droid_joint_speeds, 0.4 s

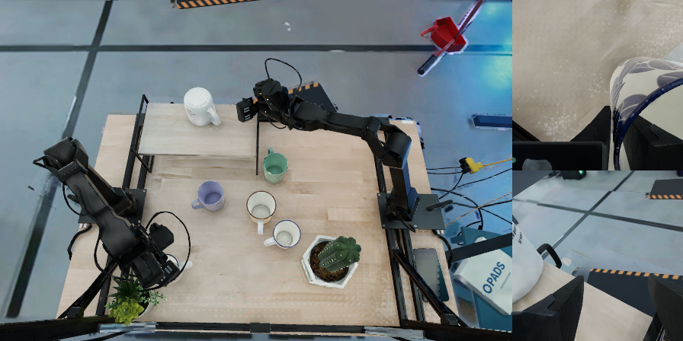R joints -29 119 96 -5 17 24, 334 43 210, 67 59 -46, 56 -80 -22, 45. L joints -50 78 53 -59 -2 -100, -183 307 100, -7 -8 -99, -65 -75 11, 6. Camera -288 16 1037, 40 0 -92, 2 -100 0

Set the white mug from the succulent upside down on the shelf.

[0.07, -0.37, -0.25, -0.15, 0.06, 0.56, 0.43, 0.22, -0.01, 0.08, 0.19, -0.28, 0.57, 1.00]
